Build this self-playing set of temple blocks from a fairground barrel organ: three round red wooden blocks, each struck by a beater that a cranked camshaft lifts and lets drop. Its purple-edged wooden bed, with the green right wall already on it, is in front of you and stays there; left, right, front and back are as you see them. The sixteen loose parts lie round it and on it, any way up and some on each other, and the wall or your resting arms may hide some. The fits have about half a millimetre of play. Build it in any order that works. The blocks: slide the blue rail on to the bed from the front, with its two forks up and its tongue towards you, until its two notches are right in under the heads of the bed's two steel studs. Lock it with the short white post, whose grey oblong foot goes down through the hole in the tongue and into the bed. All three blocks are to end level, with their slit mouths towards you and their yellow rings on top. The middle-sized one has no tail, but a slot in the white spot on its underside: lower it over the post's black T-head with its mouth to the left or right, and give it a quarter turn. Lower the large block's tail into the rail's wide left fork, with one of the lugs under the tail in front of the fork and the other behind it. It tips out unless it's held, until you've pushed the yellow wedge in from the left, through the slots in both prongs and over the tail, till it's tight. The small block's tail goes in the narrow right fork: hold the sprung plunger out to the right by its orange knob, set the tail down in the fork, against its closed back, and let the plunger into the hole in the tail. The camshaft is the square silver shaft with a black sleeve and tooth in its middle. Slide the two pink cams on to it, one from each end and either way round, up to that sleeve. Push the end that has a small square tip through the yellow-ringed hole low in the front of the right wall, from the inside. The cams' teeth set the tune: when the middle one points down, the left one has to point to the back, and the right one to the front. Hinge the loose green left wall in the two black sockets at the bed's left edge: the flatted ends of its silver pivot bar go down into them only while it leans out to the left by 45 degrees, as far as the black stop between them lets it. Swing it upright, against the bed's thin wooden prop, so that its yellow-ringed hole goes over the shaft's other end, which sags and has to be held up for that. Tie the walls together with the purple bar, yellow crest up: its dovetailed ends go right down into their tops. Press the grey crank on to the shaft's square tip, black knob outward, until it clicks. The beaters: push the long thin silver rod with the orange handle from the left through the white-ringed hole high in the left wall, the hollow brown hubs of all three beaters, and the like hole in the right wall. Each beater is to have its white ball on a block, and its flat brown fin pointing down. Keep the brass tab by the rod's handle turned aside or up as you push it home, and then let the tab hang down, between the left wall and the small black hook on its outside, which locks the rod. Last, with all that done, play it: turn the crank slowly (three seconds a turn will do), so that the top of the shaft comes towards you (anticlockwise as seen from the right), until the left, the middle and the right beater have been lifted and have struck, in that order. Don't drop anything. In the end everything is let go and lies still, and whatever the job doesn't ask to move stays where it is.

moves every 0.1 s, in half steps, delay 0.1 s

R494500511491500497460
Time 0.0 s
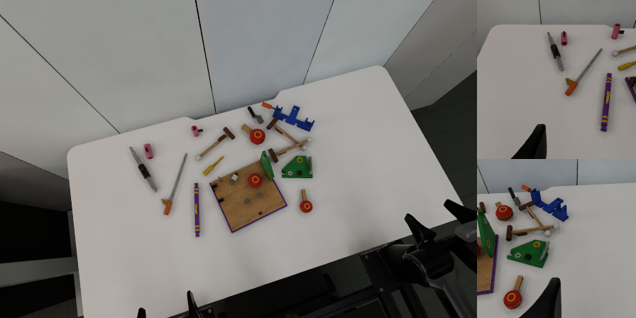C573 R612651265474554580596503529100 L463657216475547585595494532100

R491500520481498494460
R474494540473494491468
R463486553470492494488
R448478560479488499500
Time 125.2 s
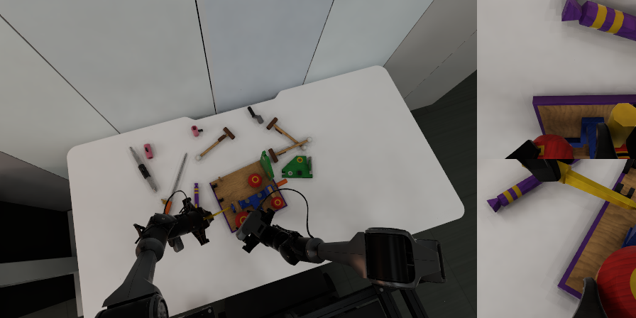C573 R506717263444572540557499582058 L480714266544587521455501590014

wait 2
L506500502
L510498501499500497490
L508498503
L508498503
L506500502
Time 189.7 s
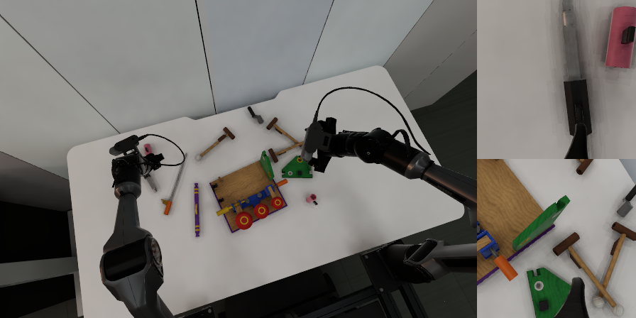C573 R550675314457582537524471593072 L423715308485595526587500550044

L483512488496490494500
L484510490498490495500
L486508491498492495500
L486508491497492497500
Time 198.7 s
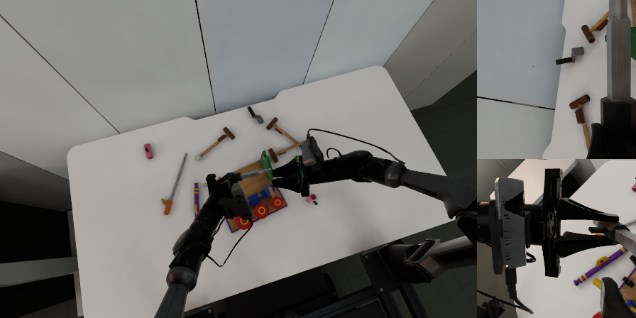C573 R525668287406535495517557580035 L498680290535551578535570438022

L523484489506510500490
L527482490508512501490
L529480489508512501490
L522484493506510500490
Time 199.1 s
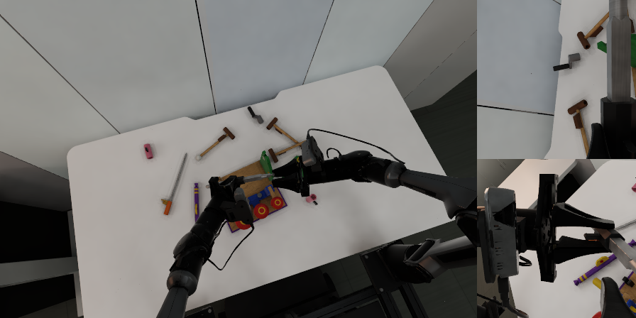C573 R525668287406535495517557580035 L500679288538550577532571438022

L514486496504506499490
L511488499
L508488501
L508490501
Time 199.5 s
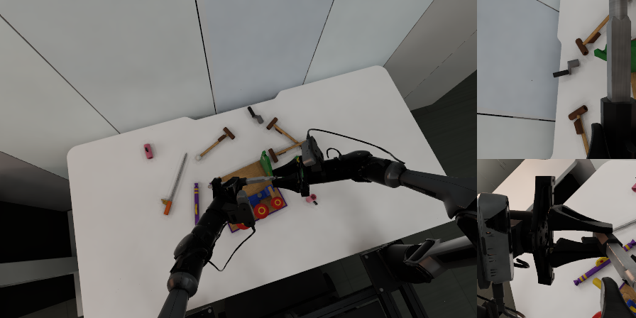C573 R525668287406535495517557580035 L502679288540550577530572438022

L508490501
L506490502
L504494501
L502496501
L501496503
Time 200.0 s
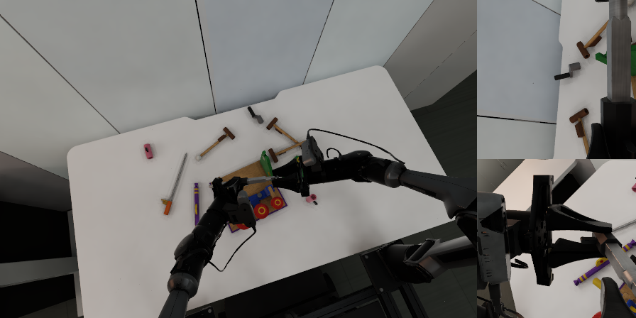C573 R525668287406535495517557580035 L502678287541549577530573438022

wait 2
R496502501
R490504499
R487504500
R485506499
R485508501
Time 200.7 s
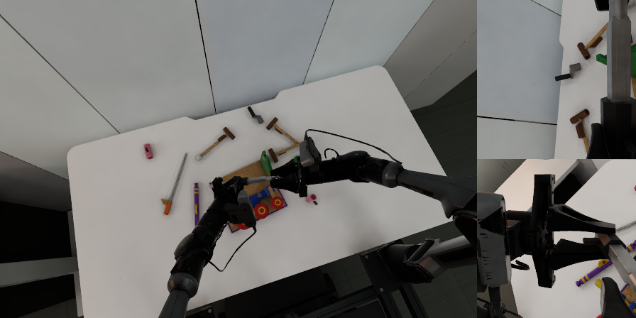C573 R523668287406534494516558580035 L503677288541549577530573438022

R487508502
R487508502
R487508502
R485508501
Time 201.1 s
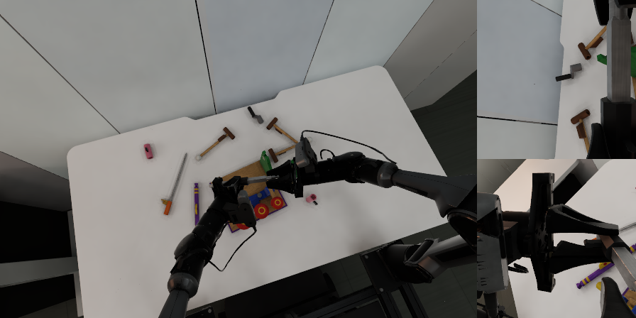C573 R521669286406534494516558580035 L503677288541548577530573438022

R486506504
R484506503
R484506503
R485508501
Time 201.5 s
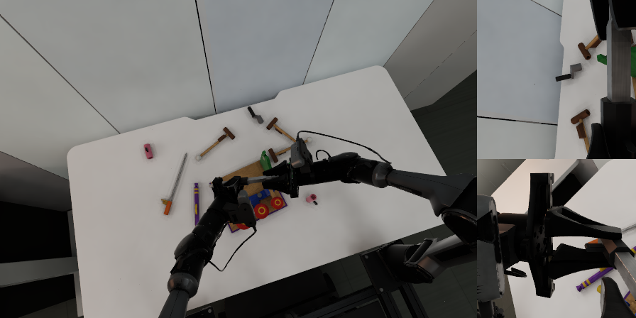C573 R518670286406534494516558580035 L503677288541548577530573438022

R487508502
R489506502
R491506501
R495504502
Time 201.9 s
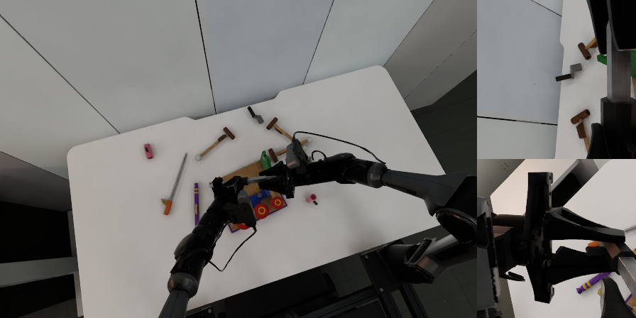C573 R516671286406535494517558580035 L503677288541548577530573438022

R497502503
R499502502502500501466
R499502502502500501466
R499502502502500501481
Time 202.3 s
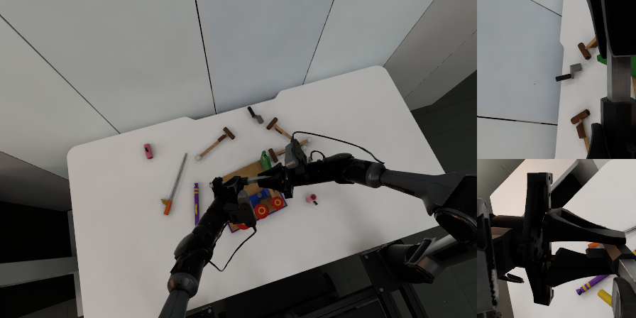C573 R515671286406535495517558580016 L503677288541548577530573438022

R501500498502500501490
R501500498502500501490
R501500498502500501490
hold
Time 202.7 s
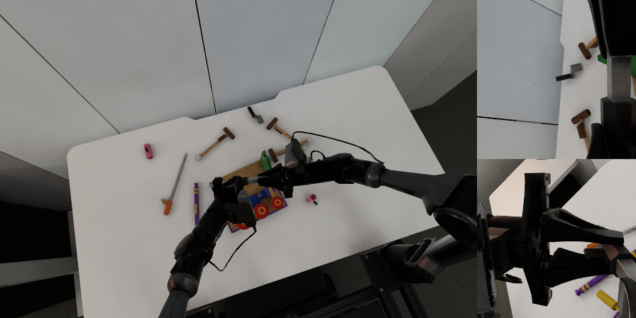C573 R515671287406534495517558580012 L502677288541548577530573439022

hold
hold
hold
L501502498500500500516
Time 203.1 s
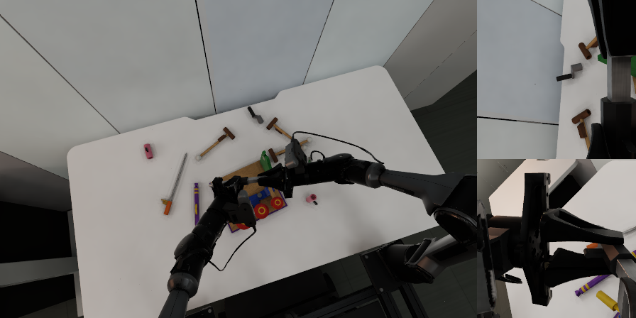C573 R515671287406534495517558580012 L502677288541548577530573439022

L501502498500500500515
L501502498500500500513
hold
hold
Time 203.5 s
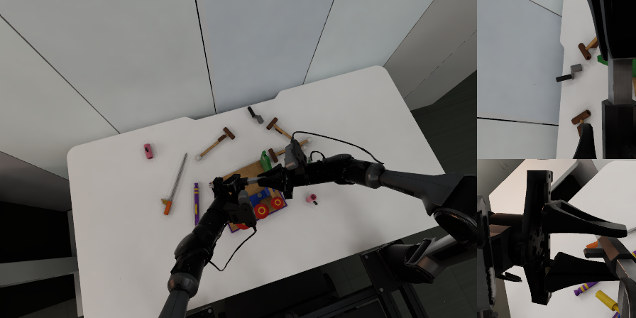C573 R515672286406534495516556581012 L503677288541548577530573439036

hold
hold
hold
hold
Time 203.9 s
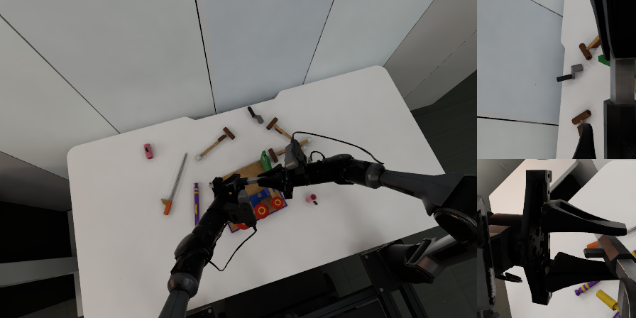C573 R515672286406534495517557580012 L503677288541548578530573439036

hold
hold
hold
L495494490
L489488482
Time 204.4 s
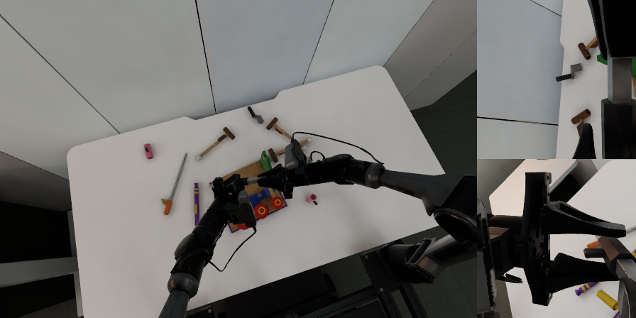C573 R515672286406534495517558580012 L503677288541548577530573439036

L480480466
L475478456
R501496509511500499490 L479486468
R502492518520500498490 L487498483
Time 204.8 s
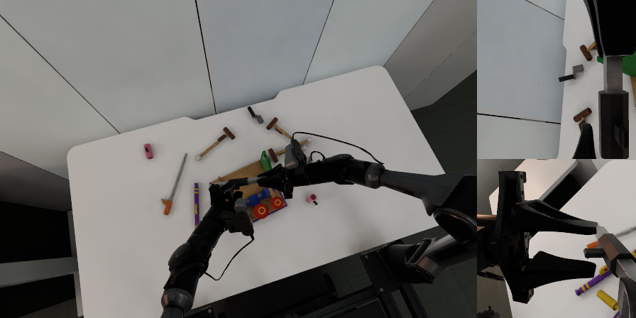C573 R515672286406534495517557580012 L501673282542547578530574440036

R504486531534498499490 L487478495503498503500
R503478541545498498490 L485452501511496504500
R504470546549496500490 L468436512517488506500
R504468546547496499490 L452432524518480508500
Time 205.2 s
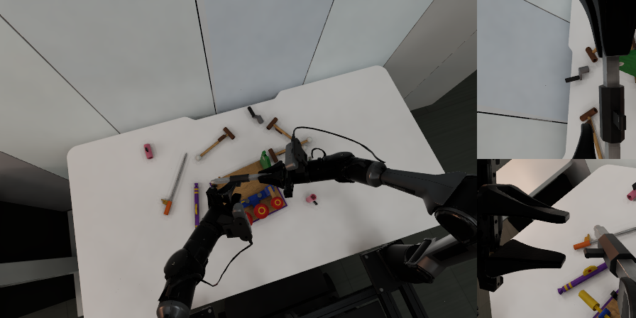C573 R516672290407537499517544588012 L500668281542544580529577443036

R502472537540496501490 L449442527514480509500
R500474530538496500490 L436452533509474510508
R499474527538494500490 L426460538504470512508
R498474525537494502490 L426466538502468511505
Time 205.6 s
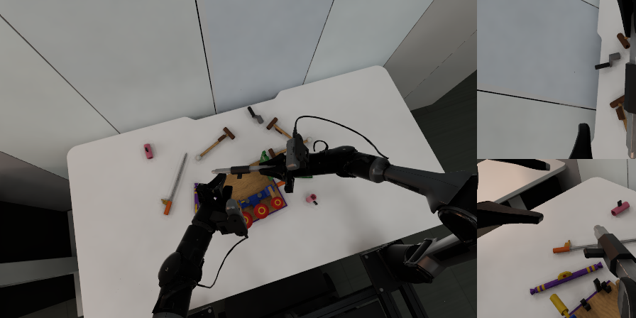C573 R516670294408538504514526595012 L493658285531539587531582452041

R496474524537492502490 L418472536498466512500
R493476521540490501490 L411476533494464513500
R494476519535490501490 L419480527492468510500
R492480516539488503490 L416488522486468510500
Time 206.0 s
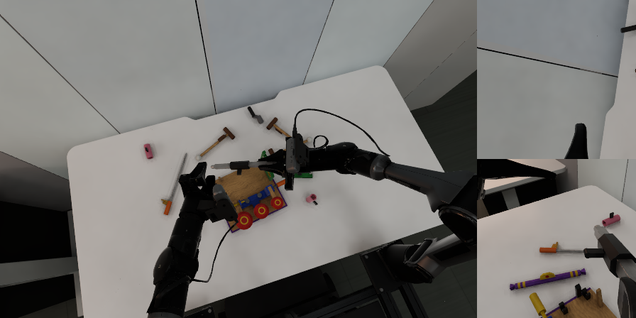C573 R516668297407537506509508599012 L481654290513540591533584458044

R490480516544486502490 L411496518478464507500
R492484512534488501490 L430504512481472506500
R490486511534488501490 L439512505472476501500
R488490511535486501490 L444518498465480497500
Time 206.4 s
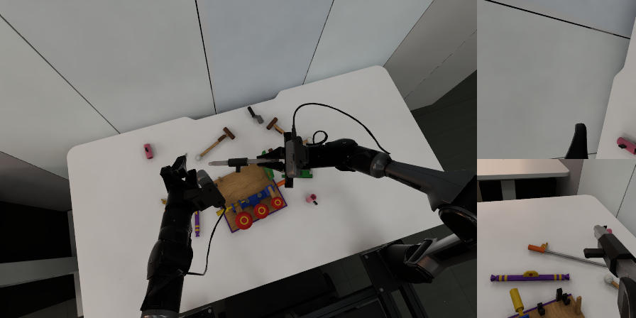C573 R515665298407535506502488599012 L469651292497547588537582457044

R486490510544482502490 L460522493458486492500
R485492507546478501490 L480526485455492485500
R484492503546478503490 L506522481455504483500
R483490501546476503490 L526518479456514479500
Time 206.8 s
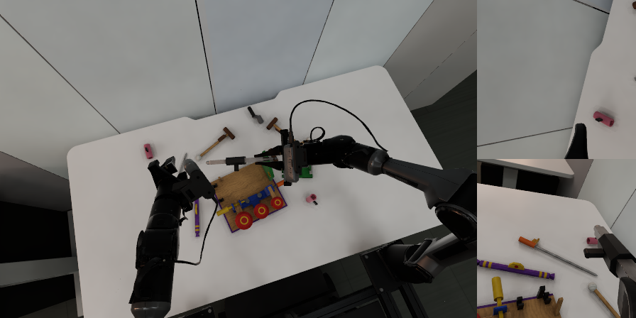C573 R513664299406534504492467594012 L464653291494564576544570444044

R482490498545476505490 L543510479462522476500
R480490497547476505490 L553506480467528474500
R480492495545476505490 L561500481471532473500
R480492495545476505490 L565496484476536473500
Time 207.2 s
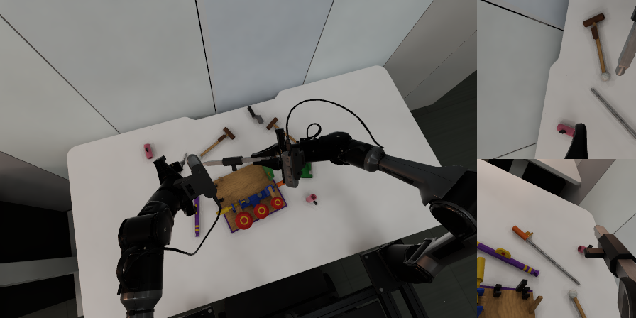C573 R511664299405533501482445581012 L471654288511577562544552427044

R479494493544476507490 L564500486477536473500
R479494488544474507490 L561506489479536474500
R480494489540476507490 L544534496478526478500
R482494490534480505490 L527554503476518483500
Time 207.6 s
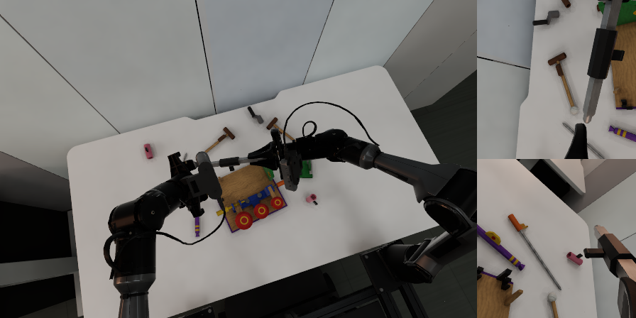C573 R509664298405531497474427563012 L481654286533580550536538415044

R484494490528482505490 L513562506476510490500
R485494493520486505490 L507550504481506494500
R485494493525484506490 L502526501489504496500
R484496490533480507490 L500510500492502497500
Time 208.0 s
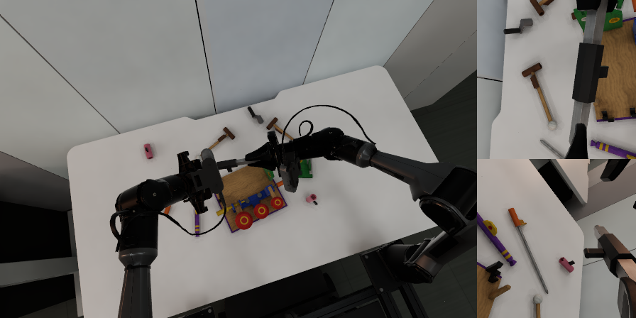C573 R507664297405530493470418548012 L484662287540583539533527410044

R480496489542476508490
R479496487544476508490
R481496487543476510490 L499504497
R481498487543476510490 L499506497
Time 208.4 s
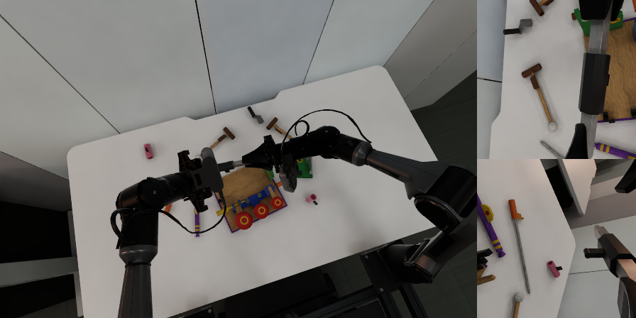C573 R505664296405529488469409526012 L484662287541583539533526409044

R480498489543476510490 L499504497
R480498489543476510490
R483498488543476510490
R483498488543474510490
